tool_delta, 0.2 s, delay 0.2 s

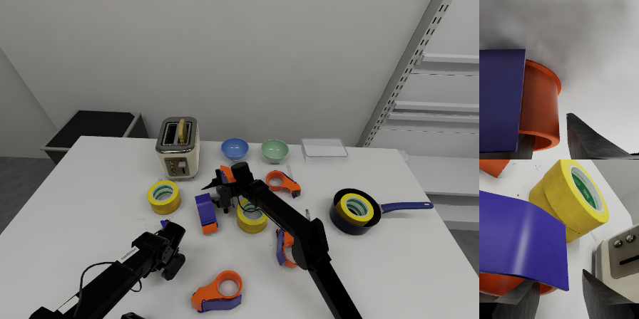R -122 745 532, -91 39 13, -21 -71 67, 35. L -296 767 291, -52 81 27, -48 -1 -88, 26. Camera 802, 1 72 70, 100 -2 0

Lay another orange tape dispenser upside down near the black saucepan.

R499493510502499502465 L500500500500500500501
